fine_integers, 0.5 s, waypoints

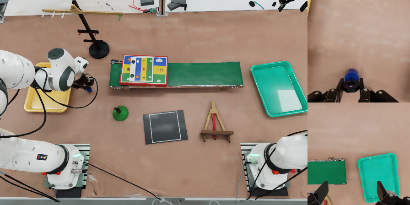R 587 -542 409, -4 0 -100, -4 -100 0, 88. L 403 456 49, 0 0 -100, 24 -97 0, 31. Camera -39 29 1042, 32 3 -95, -1 -100 -3
58731,-54229,40854,-31379,700,661,8832,40338,45608,4943,31174,3791,27,3121

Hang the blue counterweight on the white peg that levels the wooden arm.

58731,-54227,40857,-31379,701,661,8830,44816,47921,16718,31282,2388,60,0
